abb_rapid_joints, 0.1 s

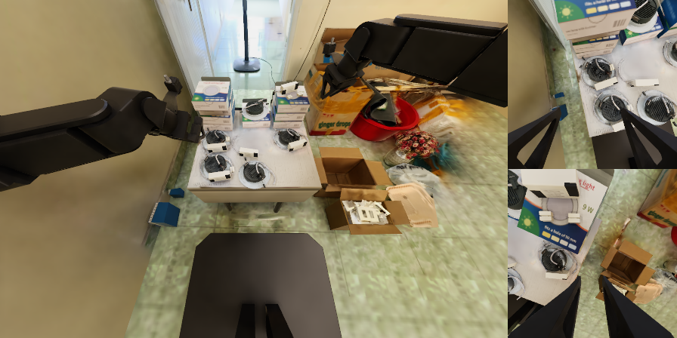R joints -85 38 92 -73 -89 -9 70, 699 -229 167, 22 11 -97, 43 -90 0, 32. L joints 64 -55 -79 126 72 57 -60, 531 227 150, 49 -10 -87, -21 -98 -1, 93. Torso joints 200. Base. Camera 221 27 463, 51 0 -86, 0 -100 0
T_ROB_R: MoveAbsJ [-85.2,37.7,91.9,-72.8,-88.8,-9.5,69.8], vmax, fine, tool0;
T_ROB_R: g_MoveTo 32.2;
T_ROB_L: MoveAbsJ [64.4,-55.4,-79.2,125.5,71.9,56.8,-60.2], vmax, fine, tool0;
T_ROB_L: g_MoveTo 93.1;
Set_torso [200.0];
Set_base [0.0,0.0,0.0];

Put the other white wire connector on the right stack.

T_ROB_R: MoveAbsJ [-85.6,38.2,92.1,-73.2,-88.9,-9.5,69.8], vmax, fine, tool0;
T_ROB_R: g_MoveTo 33.6;
T_ROB_L: g_MoveTo 94.8;
